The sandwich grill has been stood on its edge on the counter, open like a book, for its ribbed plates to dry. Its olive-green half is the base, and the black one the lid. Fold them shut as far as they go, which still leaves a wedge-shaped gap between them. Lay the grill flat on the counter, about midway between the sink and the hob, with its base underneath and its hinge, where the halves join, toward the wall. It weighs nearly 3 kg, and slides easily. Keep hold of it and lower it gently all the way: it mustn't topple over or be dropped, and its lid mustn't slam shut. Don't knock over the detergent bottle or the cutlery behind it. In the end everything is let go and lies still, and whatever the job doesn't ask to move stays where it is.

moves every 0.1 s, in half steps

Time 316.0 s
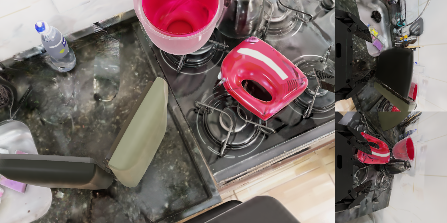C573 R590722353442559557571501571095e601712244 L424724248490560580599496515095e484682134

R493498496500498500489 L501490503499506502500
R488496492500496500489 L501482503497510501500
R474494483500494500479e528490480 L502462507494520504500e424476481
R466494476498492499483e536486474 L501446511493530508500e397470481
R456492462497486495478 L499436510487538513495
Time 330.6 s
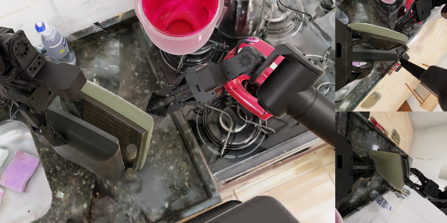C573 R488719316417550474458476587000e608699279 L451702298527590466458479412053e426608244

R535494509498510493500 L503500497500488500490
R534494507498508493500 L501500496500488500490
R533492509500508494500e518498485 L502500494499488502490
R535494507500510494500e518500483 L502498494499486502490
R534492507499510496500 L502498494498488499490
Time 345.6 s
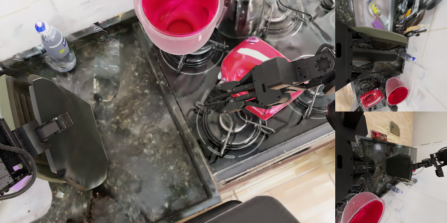C573 R519702314420560493481486597000e627692267 L439700302513587547588468535052e402623197

L441496481510496476490
L444498479510498476490
L444502479510498476490
L444504479510496476490
L444506478510496476490
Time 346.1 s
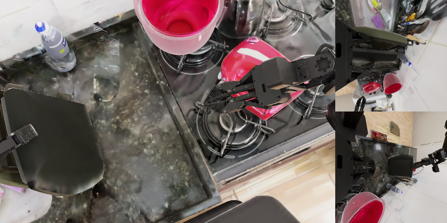C573 R519702314420560493481486597000e627692267 L427700297529579554580449533052e401634184

L446508478510498476490
L448512479510498476490
L448514479510496476490
L450516479508498475490
L450518479508498475490
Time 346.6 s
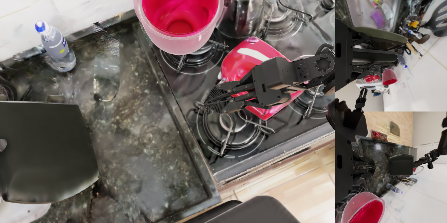C573 R519702314420560493481486597000e627692267 L413704291545565562565429527052e401640180

L454522479508498475490
L456524479509498478490
L467526485509500478490
L474528489510500476490
L495528496507500477490
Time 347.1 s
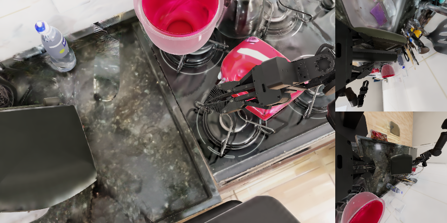C573 R519702314420560493481486597000e627692267 L404710287555550567550416521052e401639185

L510528503507498479490
L526522511508500482490
L532518512508500484490
L537510516507500485490
L538506519507502485490
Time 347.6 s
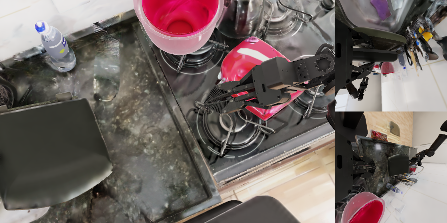C573 R519702314420560493481486597000e627692267 L408718288560539569538409518052e400640190

L542504520508502488490
L542502520508502488490
L539500521508500488490
L541498522508500488490
L541496522509500486490
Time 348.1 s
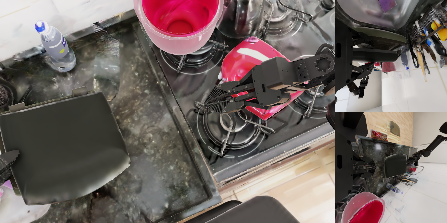C573 R519702314420560493481486597000e627692267 L417723291563533570531406515052e400642194

L541496522509502486490
L541496524508502488490
L542494524510500489490
L541494524511500487490
L541494524511502487490
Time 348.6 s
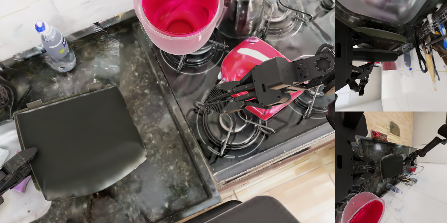C573 R519702314420560493481486597000e627692267 L427727294566525571523403512052e400645200

L540494526509502486490
L537494527511500487490
L534496524511498487490
L533498521509500486490
L534500519509500484490
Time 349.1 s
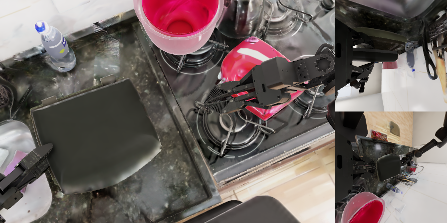C573 R519702314420560493481486597000e627692267 L435731298568516572514401508052e401650207

L531502521511500485490
L520496517508500488490
L512496514508500488490
L508498513510500489490
L509498511510500489490
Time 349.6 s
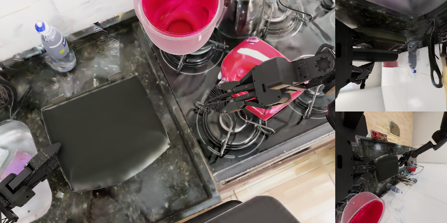C573 R519702314420560493481486597000e627692267 L438734299569507572506400504052e402656213

L507494511507500492490
L504498508504500495490
L502502507504500495490
L503504505
L503508503501500496490
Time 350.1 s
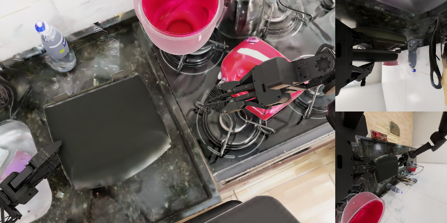C573 R519702314420560493481486597000e627692267 L439734300569501573501400500052e404659216

L501508503
L502510501
L503512499
L501512498
L501512498
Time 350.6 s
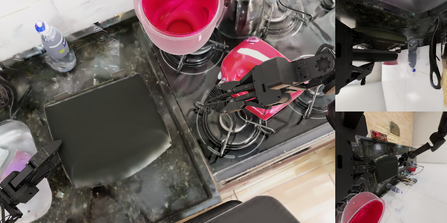C573 R519702314420560493481486597000e627692267 L439734301569499573499400499051e405660217

L501512498
L501512496
L501512496
L501512496
L501512496
L501512496
L501512496
L501512496
L501512496
L501512496
L501512496
L501504498
L501496498
L501498498499500502514
L501498498500500500506
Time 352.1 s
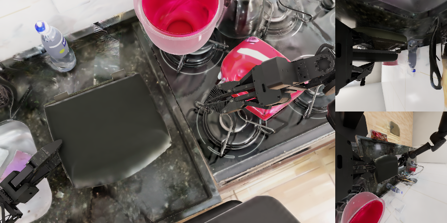C573 R519702314420560493481486597000e627692267 L439734301569500573500400500054e404659216

hold
hold
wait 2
L492502491
L488502486
L475502473
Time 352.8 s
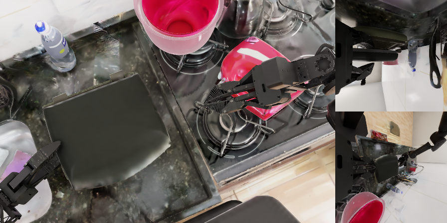C573 R519702314420560493481486597000e627692267 L438734299569500572500400500056e404659216

L465502465
L454502460500498500507
L455502458500500500507
L456498456500500500518
L454494455499498502515
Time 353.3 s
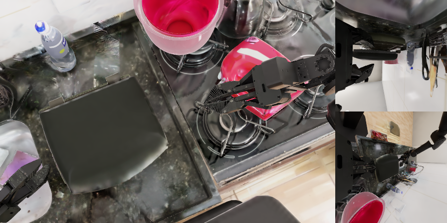C573 R519702314420560493481486597000e627692267 L428734288569500572499400501068e403659211

L461494466501498503511
L471490480502500501505
L487494494
L494498500
L497496501
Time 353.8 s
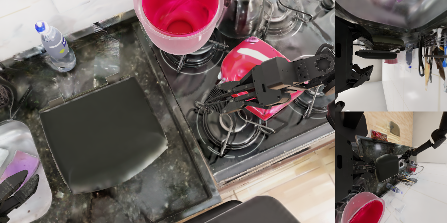C573 R519702314420560493481486597000e627692267 L424733284569500572500400500075e402658209

L499496502
L499498502
hold
hold
hold
